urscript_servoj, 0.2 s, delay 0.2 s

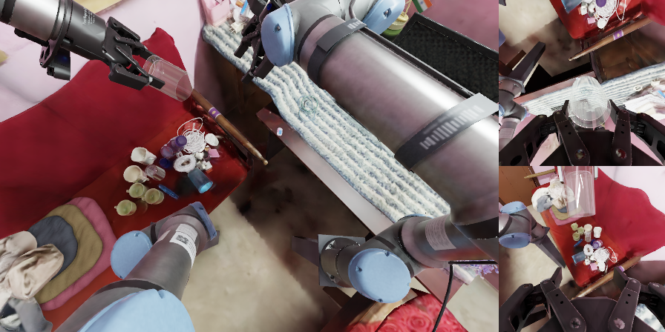R joints -57 -100 -90 -69 132 -69, 476 59 660, -24 63 -73, 95 29 -7, 85. L joints -58 -70 -101 -107 58 -77, 410 236 715, 19 -51 -84, 94 34 0, 67. Camera 89 -6 1074, 29 5 -95, 7 -100 -3
servoj([-0.9933, -1.7540, -1.5668, -1.2041, 2.3025, -1.2038]) # right
rq_move(7) # right
servoj([-1.0129, -1.2234, -1.7606, -1.8650, 1.0143, -1.3404]) # left
rq_move(61) # left

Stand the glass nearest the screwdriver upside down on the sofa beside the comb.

servoj([-1.0123, -1.7459, -1.5317, -1.2591, 2.3057, -1.2283]) # right
rq_move(6) # right
servoj([-0.9993, -1.2359, -1.6849, -1.9224, 1.0709, -1.3335]) # left
rq_move(179) # left
